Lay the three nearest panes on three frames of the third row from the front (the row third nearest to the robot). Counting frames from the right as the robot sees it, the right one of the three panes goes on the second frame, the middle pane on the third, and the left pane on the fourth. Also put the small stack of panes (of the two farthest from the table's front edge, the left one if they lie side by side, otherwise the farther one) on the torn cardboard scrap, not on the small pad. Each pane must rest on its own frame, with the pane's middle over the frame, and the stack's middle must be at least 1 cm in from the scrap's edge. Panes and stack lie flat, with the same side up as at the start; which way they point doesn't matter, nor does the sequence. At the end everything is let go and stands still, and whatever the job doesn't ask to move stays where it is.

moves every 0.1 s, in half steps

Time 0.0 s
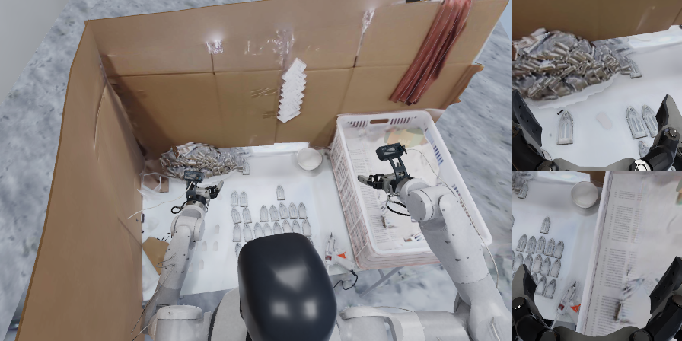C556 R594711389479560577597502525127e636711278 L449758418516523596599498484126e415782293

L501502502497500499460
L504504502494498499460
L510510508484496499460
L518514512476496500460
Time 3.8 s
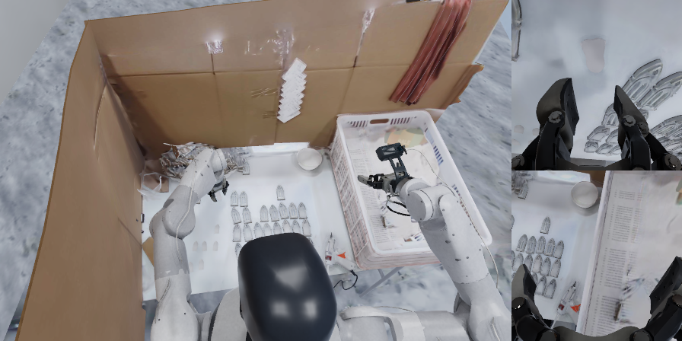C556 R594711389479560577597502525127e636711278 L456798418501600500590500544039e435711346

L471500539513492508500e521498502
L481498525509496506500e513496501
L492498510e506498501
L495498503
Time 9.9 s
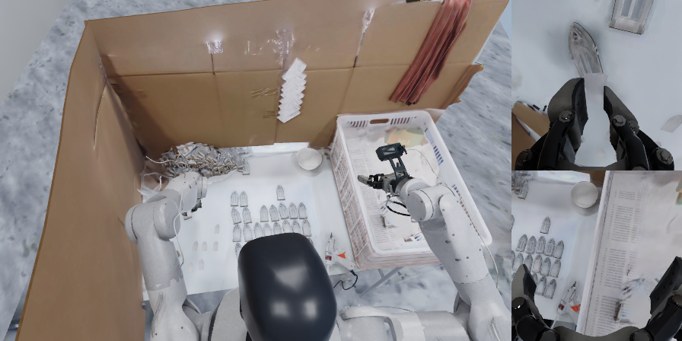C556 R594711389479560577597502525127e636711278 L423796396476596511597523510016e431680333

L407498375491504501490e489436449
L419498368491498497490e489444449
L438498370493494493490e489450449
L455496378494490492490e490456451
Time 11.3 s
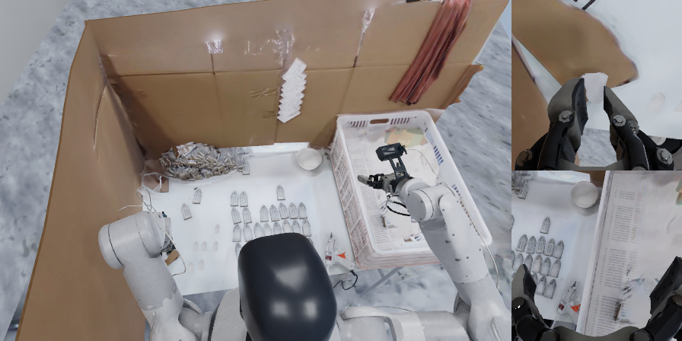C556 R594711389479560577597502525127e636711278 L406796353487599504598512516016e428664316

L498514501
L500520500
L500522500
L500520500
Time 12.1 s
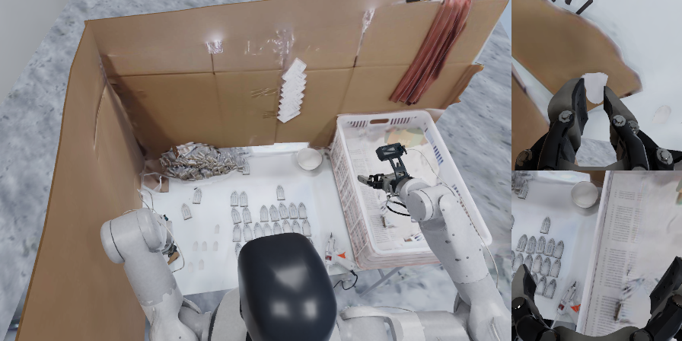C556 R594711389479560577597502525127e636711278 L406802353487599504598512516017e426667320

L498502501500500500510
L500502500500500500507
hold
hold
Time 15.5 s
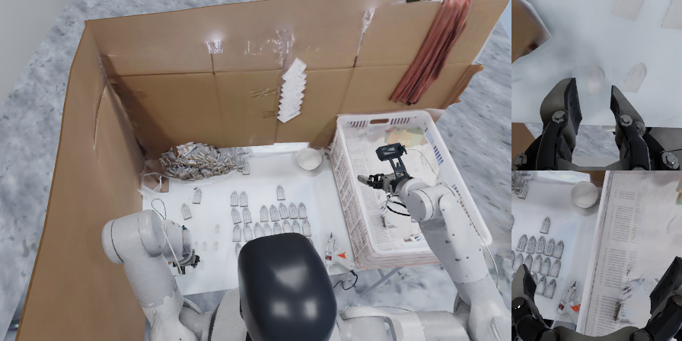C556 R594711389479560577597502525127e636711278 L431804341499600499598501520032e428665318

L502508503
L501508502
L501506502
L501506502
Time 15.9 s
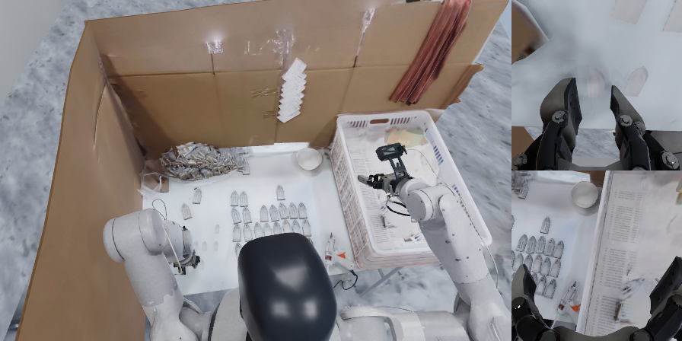C556 R594711389479560577597502525127e636711278 L431805341500600499598501520032e428666320

L499506503
L498506501
L500500500
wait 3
L500500500500500500468
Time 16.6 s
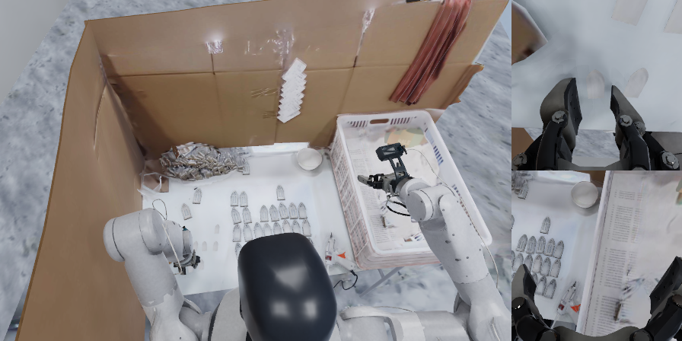C556 R594711389479560577597502525127e636711278 L431806341500600499598501520032e428666320

L500500500500500500468
L500500500500500500482
L500500500500500500485
L500500500500500500485
L500500500500500500485
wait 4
L501492502
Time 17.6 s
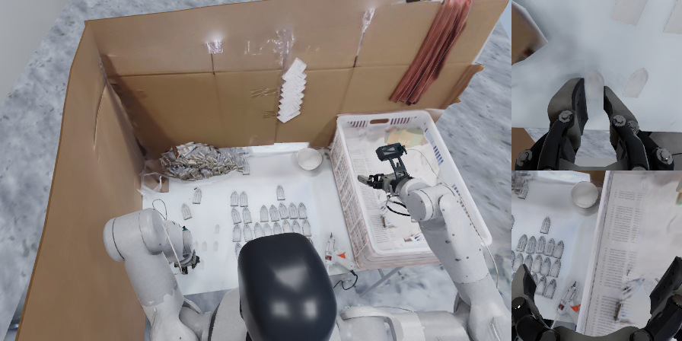C556 R594711389479560577597502525127e636711278 L431805341500600499598500520016e429666319

L501486502
L520470515
L539456524
L567456548504504499490
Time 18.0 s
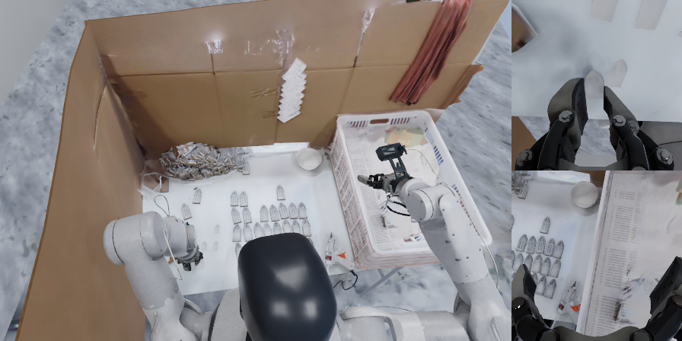C556 R594711389479560577597502525127e636711278 L436799344500600499598501521016e432663317

L586464562506504501490
L601474569506506501490
L605480571504506499490
L606488570504506499490
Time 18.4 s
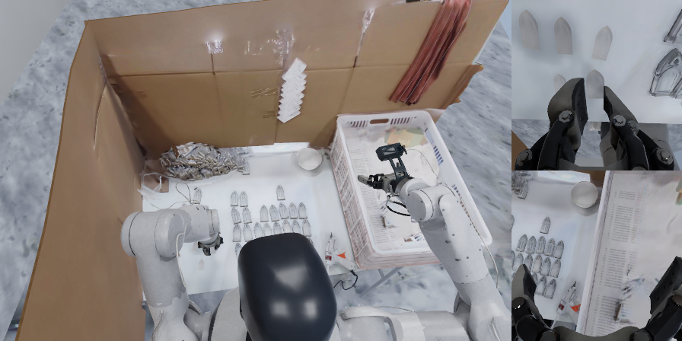C556 R594711389479560577597502525127e636711278 L456794358499600501598501520016e441663319

L606490570504506499490
L607494567
L608496569
L609500571503504501490
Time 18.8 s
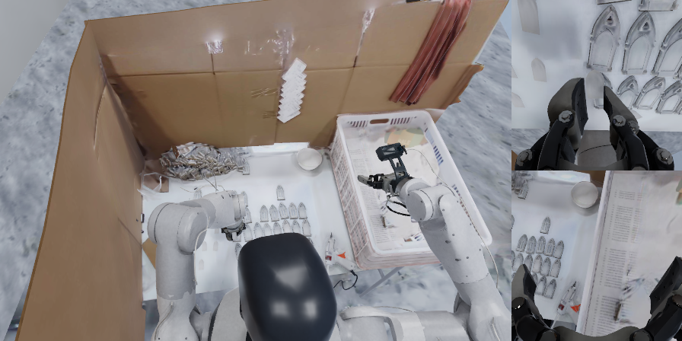C556 R594711389479560577597502525127e636711278 L477793371499600503598501518016e453669326

L609502571504504499490
L608504569
L608504569504504499490
L605508569
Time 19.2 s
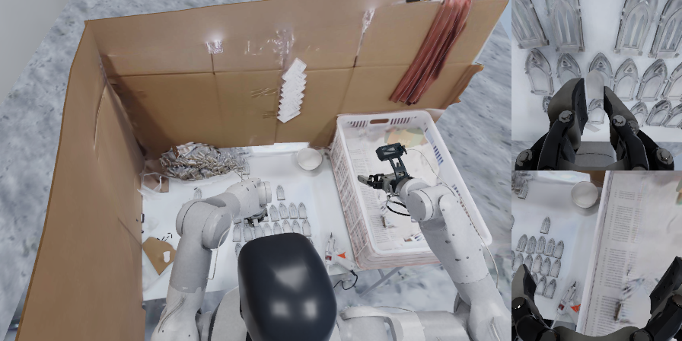C556 R594711389479560577597502525127e636711278 L499794385499600505599501516016e465680332

L602512564e544580535
L583514554e530578533
L574514541502502496490
L547510526
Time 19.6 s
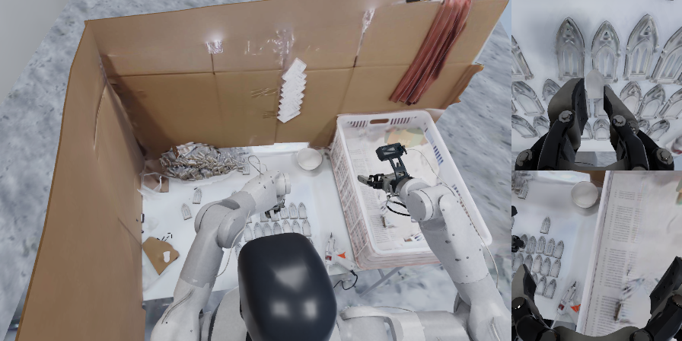C556 R594711389479560577597502525127e636711278 L514796395499600506599500514016e473693337

L523506516
L507502510e494516509
L502502503e491510508
L506500498
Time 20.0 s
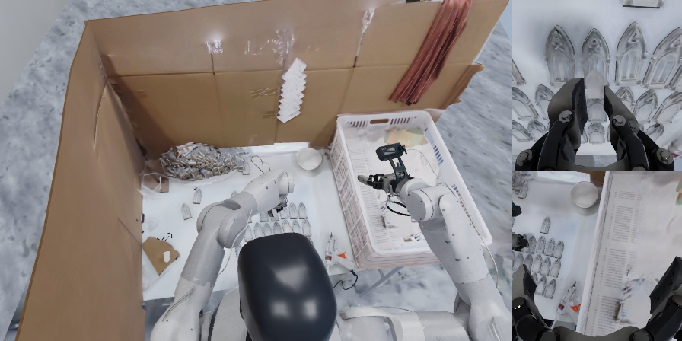C556 R594711389479560577597502525127e636711278 L516797396499600506599500514016e473697338

hold
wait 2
L498508504
L497516507
L496520508
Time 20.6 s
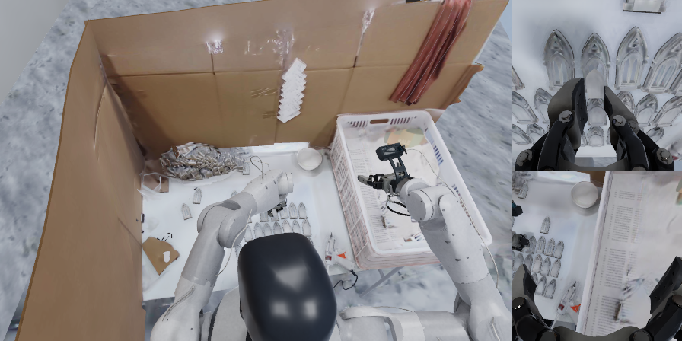C556 R594711389479560577597502525127e636711278 L516798397499600506599500515016e473699339

L497520507
L498520504
L499520503e488522511
L499514503e486518512
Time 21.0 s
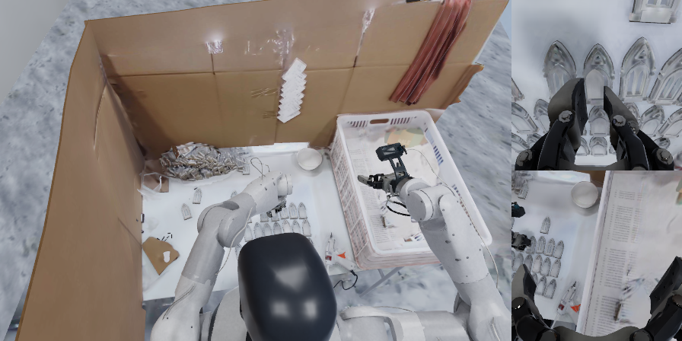C556 R594711389479560577597502525127e636711278 L515802398498600507599501514016e472702340

L504508499
L503504501500500500514
L500502500500500500510
L500500500500500500507
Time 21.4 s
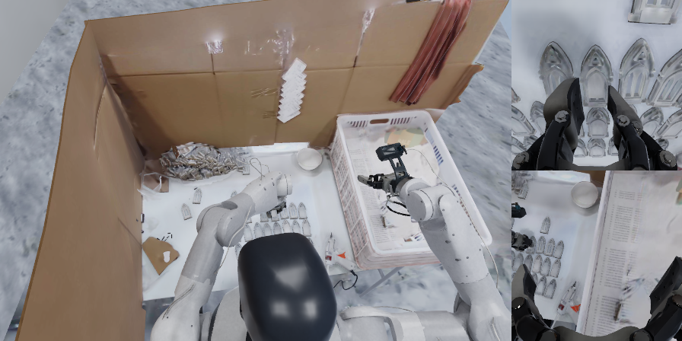C556 R594711389479560577597502525127e636711278 L516803398499600506599500514025e472703340

hold
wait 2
L500490500
L500480500
L498464501500500500507
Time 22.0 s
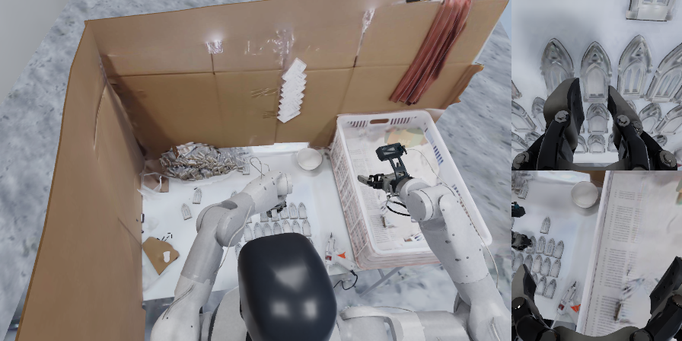C556 R594711389479560577597502525127e636711278 L516801398499600506599500514026e472702340

L498458501500500500507
L499464503
L501476502
L500488500e489496502
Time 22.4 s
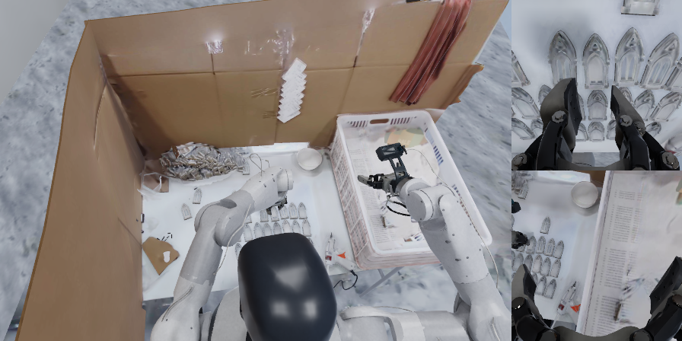C556 R594711389479560577597502525127e636711278 L516794398499600506599500514032e471698339

L498496501e489500505
hold
hold
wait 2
L494502499501500502500e497496499
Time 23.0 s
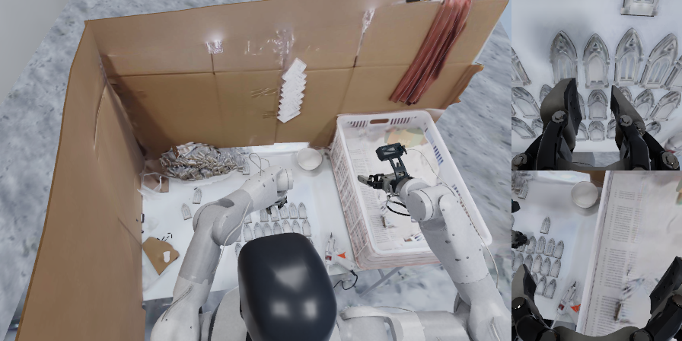C556 R594711389479560577597502525127e636711278 L515794398499600506599500514032e470698340

L477502501503502505500e494488499
L455502504506506508500e486478497
L431502509505508511500e481470496
L410502506505508514500e474464494
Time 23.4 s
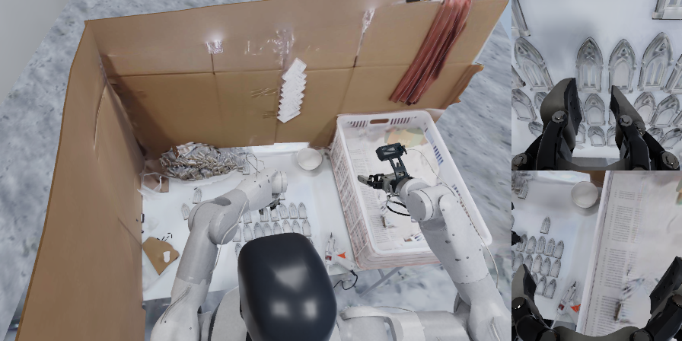C556 R594711389479560577597502525127e636711278 L505796399493599509599506510032e467694339

L390502503506510515500e469454490
L375500491504510517500e464448486
L364500479503508515500e460444481
L360498465501506512500e457442476
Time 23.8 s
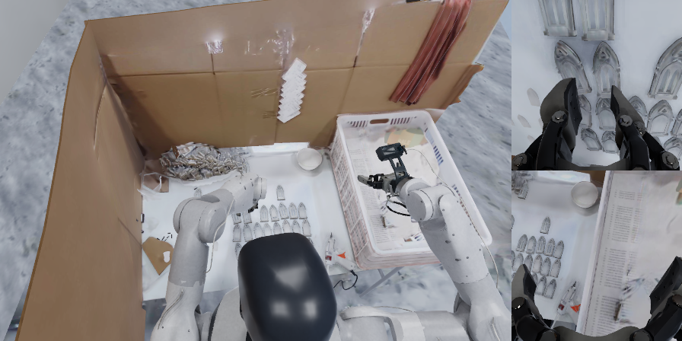C556 R594711389479560577597502525127e636711278 L480796396485598513599515503032e459684336

L357498448498504511500e455442470
L363498431496502508500e455442466
L378500414493500500500e455446463
L392500402491498497500e455448458
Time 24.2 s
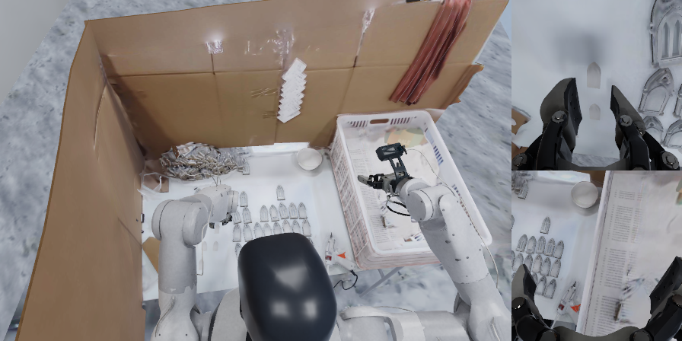C556 R594711389479560577597502525127e636711278 L454797381483598510598517500032e450673329

L409500392491496494500e455452458
L431502389492496488500e456458457
L452502387491494487500e461464457
L468500393491492487500e466470461
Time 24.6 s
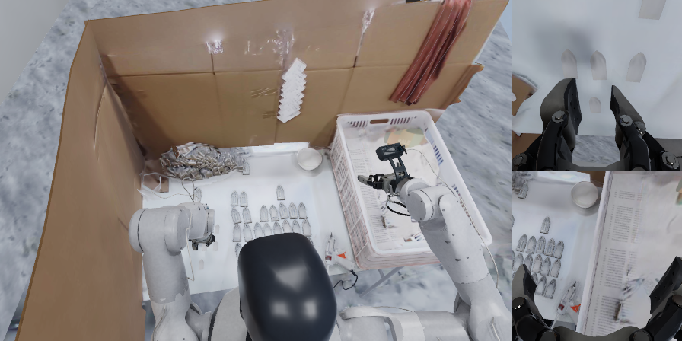C556 R594711389479560577597502525127e636711278 L442798362489599504599510502032e442665322

L484500406493494486500e470474463
L494500424495494486500e474480469
L499498442498494489500e481486476
L501498466498496494500e490492485
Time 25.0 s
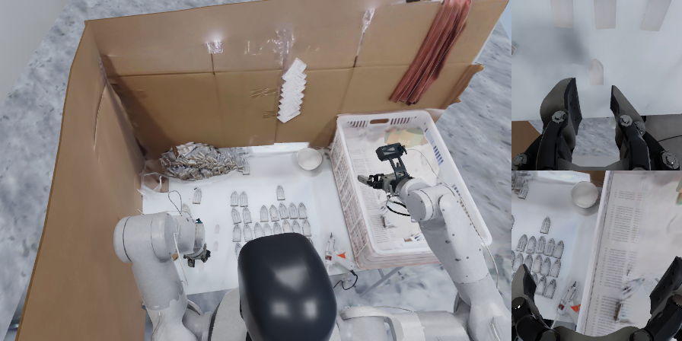C556 R594711389479560577597502525127e636711278 L441798345499600499600501506032e437661316

L499498488e495496493
hold
hold
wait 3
L501510502
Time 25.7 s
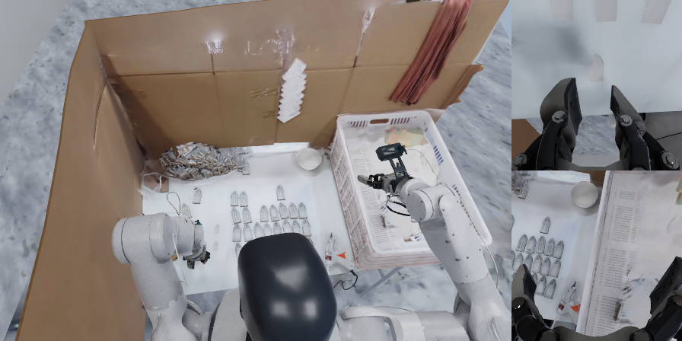C556 R594711389479560577597502525127e636711278 L441798344500600500600500506032e436661316

L501520502
L502526499
L502526499
L500526500
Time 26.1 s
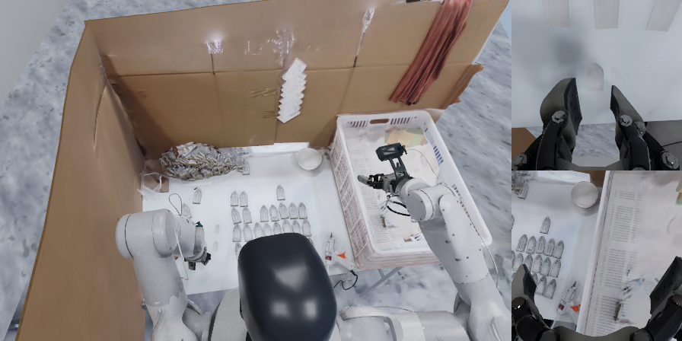C556 R594711389479560577597502525127e636711278 L441803344500600500600500506032e436664320

L500524500
L500518500
L502512499
L500506500500500500468
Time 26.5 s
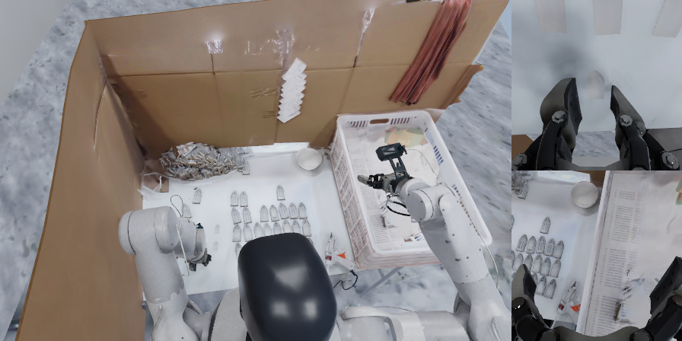C556 R594711389479560577597502525127e636711278 L441806344500600500600500506025e436666322

L500502500500500500468
L502502499500500500481
L500502500500500500484
L500502500500500500484
L500502500500500500484
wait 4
L503494501
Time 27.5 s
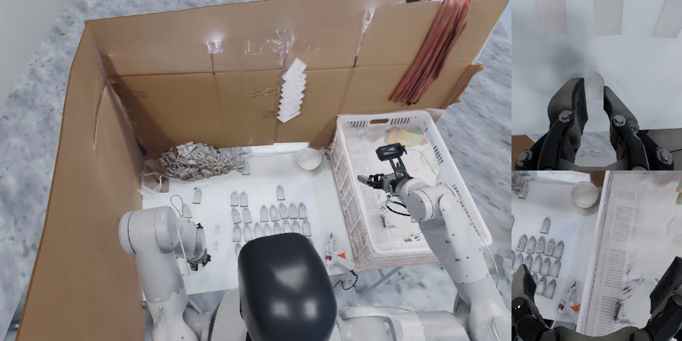C556 R594711389479560577597502525127e636711278 L441805344500600500600500506016e436666322

L504486502
L522470514503502501490
L539458524
L567458544504504499490
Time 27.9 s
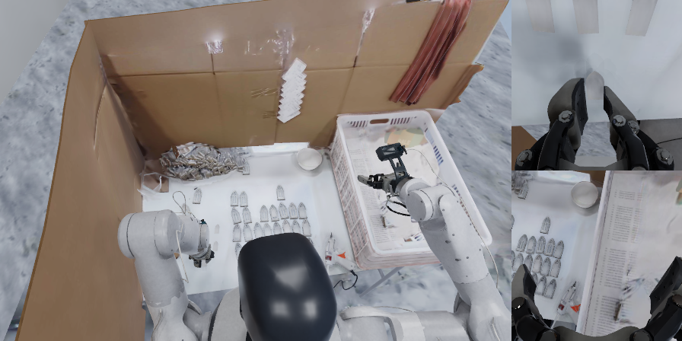C556 R594711389479560577597502525127e636711278 L447799347500600500600500506016e439663319

L585462563507504500490
L599472570507506500490
L603480572506506501490
L606488570504506499490
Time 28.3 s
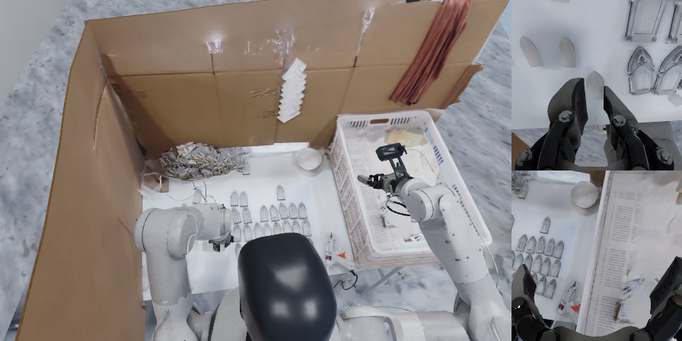C556 R594711389479560577597502525127e636711278 L466794361500600504600500504016e448664320

L607490572506504498490
L606494570506504501490
L608498569506506501490
L610500568504504499490
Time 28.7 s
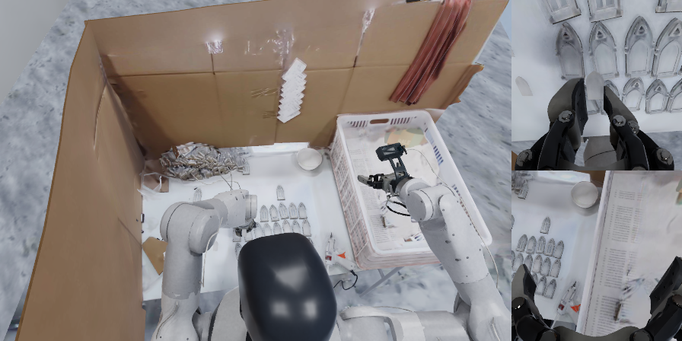C556 R594711389479560577597502525127e636711278 L487792375499600508600501501016e459671326

L608502569504504499490
L608504569506504498490
L608508569506504498490e539570539
L604510567e534582539
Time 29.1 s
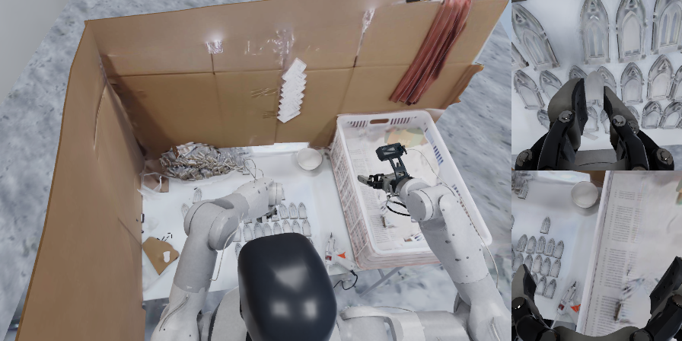C556 R594711389479560577597502525127e636711278 L507793389499599511600501499016e470683332

L605514561502502496490
L588516551
L571516543504502499490
L542512529e513558515
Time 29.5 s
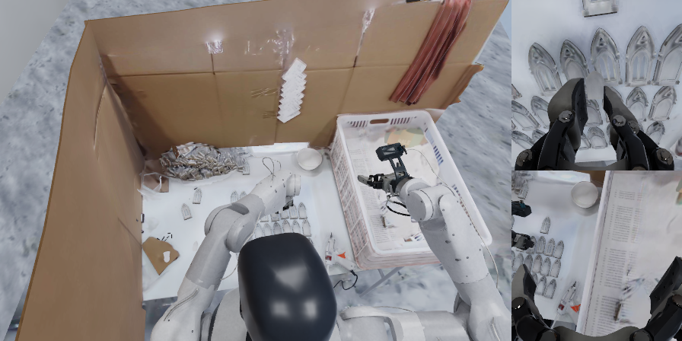C556 R594711389479560577597502525127e636711278 L523795399500599513600501497016e478698336

L525508515e496538515
L517506500497498495490
L509504499
L503502498
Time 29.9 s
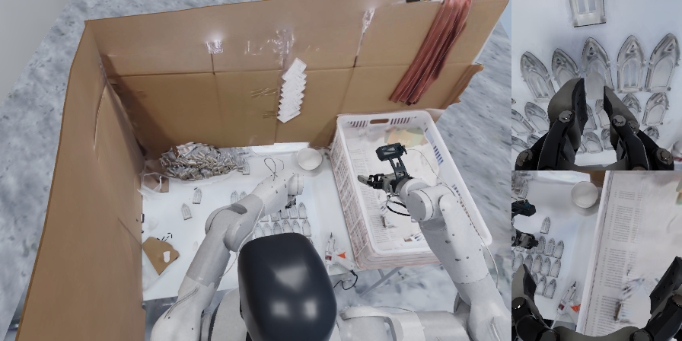C556 R594711389479560577597502525127e636711278 L525796401500599514600500497016e478703337

hold
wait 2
L501508497
L501516497
L501522497
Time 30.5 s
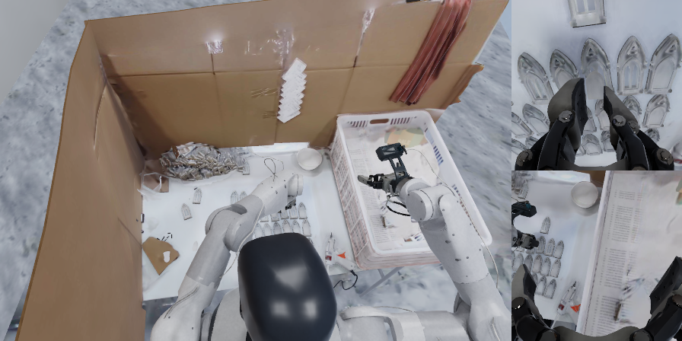C556 R594711389479560577597502525127e636711278 L526798400500599513600500497016e478704338

L502524496
L502520499e486520512
L500518500e482520512
L507514495
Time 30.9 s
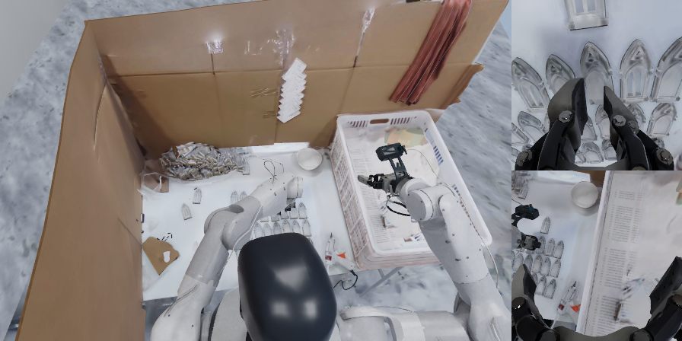C556 R594711389479560577597502525127e636711278 L526802400500599513600501497016e476707339

L503510498
L501504502502500499514
L500500500502500499510
L499500498500500500507
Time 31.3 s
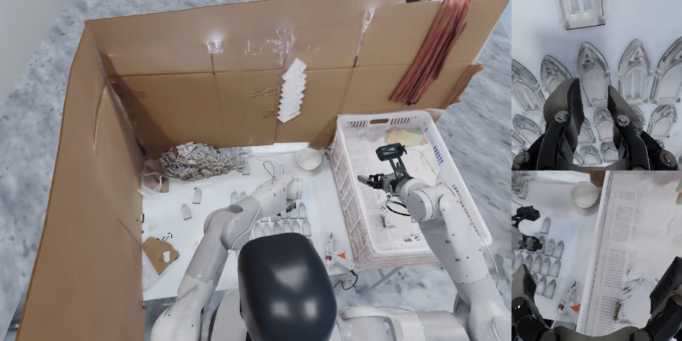C556 R594711389479560577597502525127e636711278 L526803400501599514600500497025e476708340

hold
hold
hold
L498490501
L500478500
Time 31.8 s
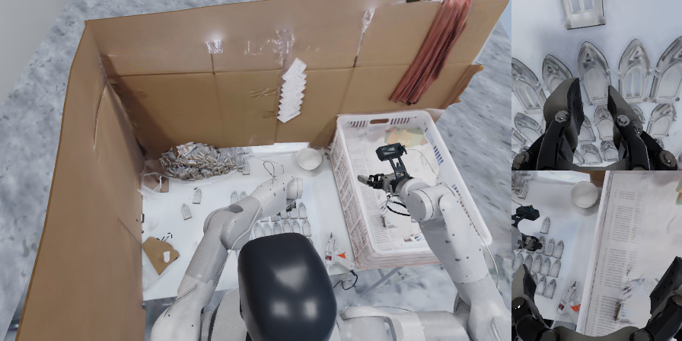C556 R594711389479560577597502525127e636711278 L526801400500599514600500497025e476707340

L500466500500500500507
L500458500500500500507e487482502
L500466500e485488503
L505478497
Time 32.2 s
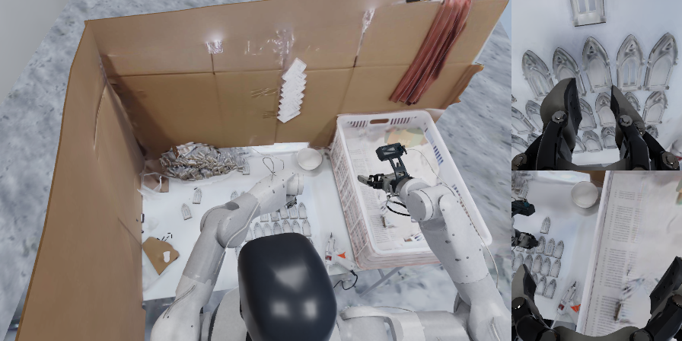C556 R594711389479560577597502525127e636711278 L526795400500599514600500497032e474704340

L502490496
L500496500
hold
hold
L498498497500504500500
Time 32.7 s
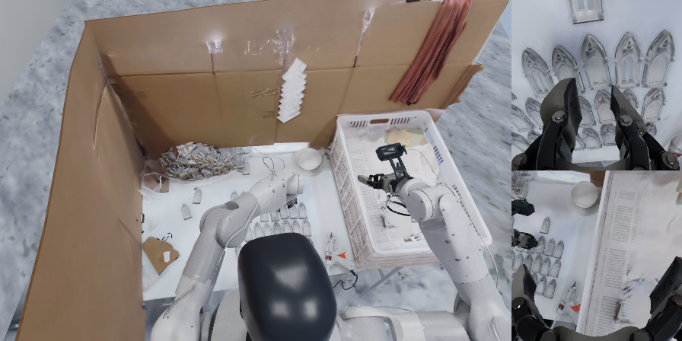C556 R594711389479560577597502525127e636711278 L526794400500599514600500497032e473702340

L498496494500508500500
L492492481498520501500
L487492470498530501500
L481490458498542504500
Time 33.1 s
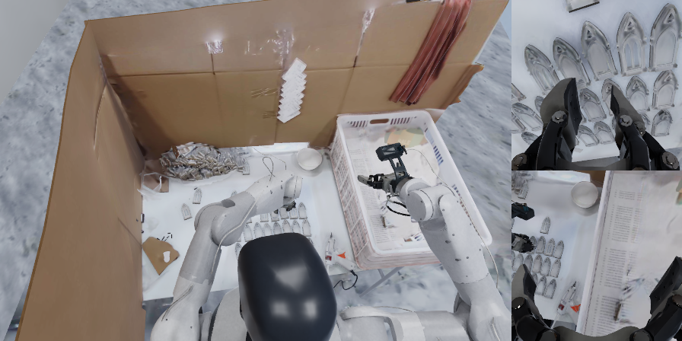C556 R594711389479560577597502525127e636711278 L524793396502599513598501479032e470697339

L477490448498552504500
L475492442498554504500e454456497
L472492442498556504500e455460494
L479494434495556503500
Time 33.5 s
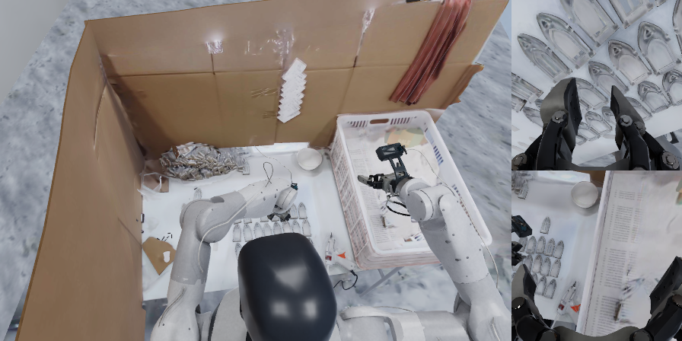C556 R594711389479560577597502525127e636711278 L519791385503599511581504442032e462688338

L475494439498556504500
L474496440498556504500
L473498439496556505500
L473500439496556505500
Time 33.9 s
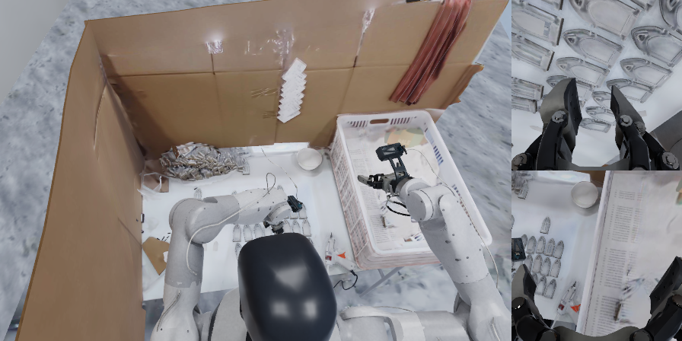C556 R594711389479560577597502525127e636711278 L514791373504600508549505413032e457681335

L472500442498556504500
L471502440498556504500
L473504439496556505500
L473506439496556505500
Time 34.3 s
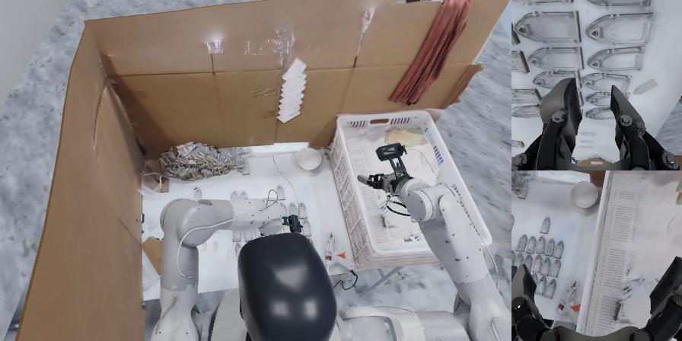C556 R594711389479560577597502525127e636711278 L508792361504600505508504400032e454676332

L474506440498556504500
L473508439498556504500
L474510438496556505500
L475514439495554503500
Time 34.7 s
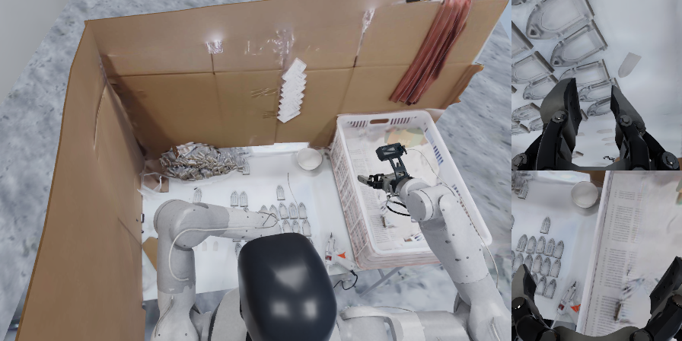C556 R594711389479560577597502525127e636711278 L503794350502600503466503406032e451673330

L478518443495552503500
L479518451495542503500e504494495
L484518460497534502500e508496497
L487512477499522503500
